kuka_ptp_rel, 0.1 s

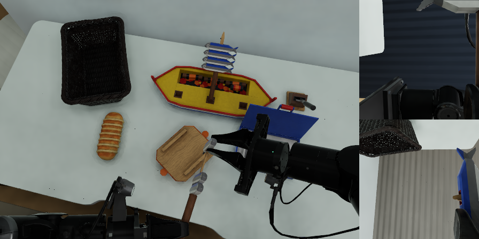R joints 10 87 -49 75 57 61, 274 -51 315, 14 87 -48, -99 13 -4, 19. L joints -64 85 -10 14 -61 -91, 118 -17 292, 29 -95 -14, -2 -15 99, 14. Camera 116 -16 823, 36 8 -93, 23 -97 0

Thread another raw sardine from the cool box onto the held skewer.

R: PTP_REL {A1 0.16, A2 -0.55, A3 0.52, A4 0.06, A5 -0.10, A6 0.12}
R: GRIP(7.9)
L: PTP_REL {A1 0.39, A2 0.35, A3 0.25, A4 1.15, A5 -0.63, A6 -0.17}
L: GRIP(0.0)
